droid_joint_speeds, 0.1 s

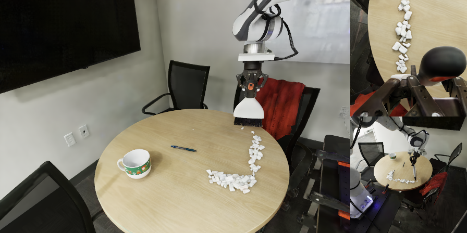R joints -10 30 -27 -105 27 115 24, 502 -288 259, -9 29 -95, 97 25 -2, 39. Camera 296 573 640, 53 -69 -49, -82 -56 -10

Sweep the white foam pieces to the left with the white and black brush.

[-0.14, 0.16, 0.01, 0.24, 0.01, -0.10, -0.06, 1.00]
